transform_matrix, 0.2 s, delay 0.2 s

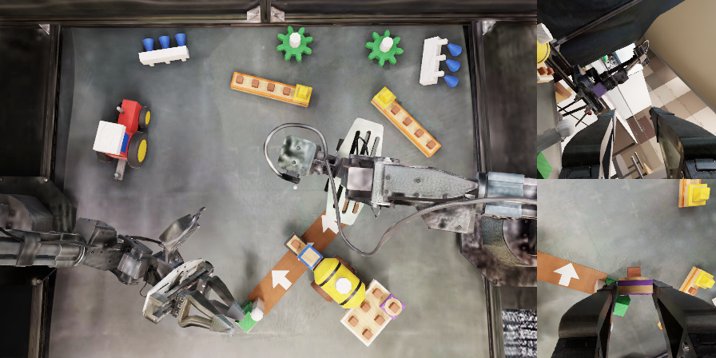R 104 -124 141, 23 7 -97, 93 -30 20, 30. L -133 48 191, -41 -87 26, -24 38 89, 34. Camera -6 -8 861, 12 1 -99, 0 -100 -1
right matrix: 0.274 0.933 0.231 0.104 0.952 -0.298 0.073 -0.124 0.137 0.200 -0.970 0.141; gripper: 0.030
left matrix: 0.881 -0.241 -0.408 -0.133 -0.301 0.380 -0.874 0.048 0.366 0.893 0.262 0.191; gripper: 0.034

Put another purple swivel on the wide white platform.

right matrix: 0.218 0.939 0.266 0.056 0.954 -0.263 0.147 -0.095 0.208 0.222 -0.953 0.166; gripper: 0.000
left matrix: 0.933 -0.178 -0.313 -0.080 -0.235 0.356 -0.904 0.025 0.272 0.917 0.290 0.190
